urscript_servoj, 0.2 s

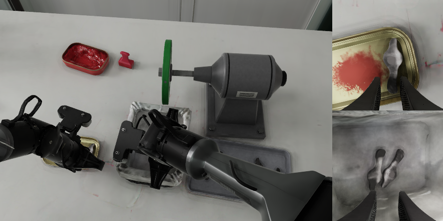R joints 53 110 -75 -20 48 -17, 297 -4 76, 34 2 -94, 93 -14 34, 23. L joints -22 96 -39 -4 23 -4, 278 198 24, 22 -8 -97, -27 -96 1, 21. Camera 1 -38 724, 53 6 -85, 10 -99 0
servoj([0.9291, 1.9254, -1.3089, -0.3566, 0.8328, -0.3004]) # right
rq_move(196) # right
servoj([-0.3783, 1.6702, -0.6737, -0.0652, 0.4042, -0.0620]) # left
rq_move(201) # left

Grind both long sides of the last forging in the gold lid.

rq_move(195) # right
servoj([-0.3787, 1.6751, -0.6697, -0.0764, 0.3964, -0.0565]) # left
rq_move(200) # left
